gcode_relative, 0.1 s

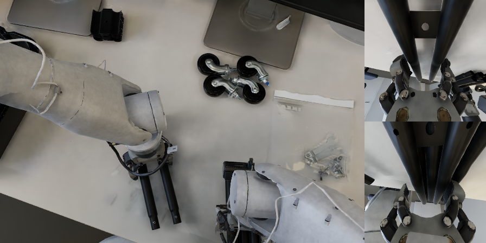R 291 -98 33, -18 -6 -98, 39 -92 -1, 92. L 335 147 23, -14 -12 -98, 66 -75 0, 78. Camera 221 12 898, 27 13 -96, 44 -90 0

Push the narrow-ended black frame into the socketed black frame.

T1 G91 G1 X0.5 Y-1.2 Z0.0 A0.0 B0.0 C0.0 S91.8
T2 G91 G1 X0.0 Y0.0 Z0.0 A0.0 B0.0 C0.0 S37.1
